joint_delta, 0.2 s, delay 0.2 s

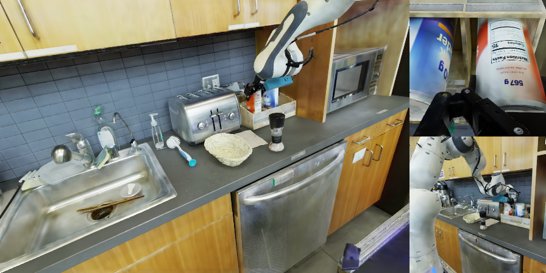R joints 3 25 -5 -113 10 173 -10, 746 -35 153, 56 -2 -83, 3 100 0, 75. Camera -36 613 435, 83 -37 -42, -46 -88 -14

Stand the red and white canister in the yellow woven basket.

R528427466521475412521459
